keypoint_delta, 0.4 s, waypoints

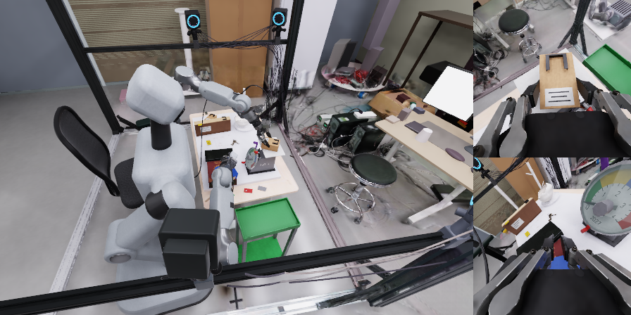R -30 934 931, 11 47 88, 82 45 -35, 17. L 207 855 977, 56 81 -18, -33 1 -95, 64. Camera 1070, 1 71 71, 100 -1 0

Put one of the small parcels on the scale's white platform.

R500500500496498502504502498 L500516498493500480508500518
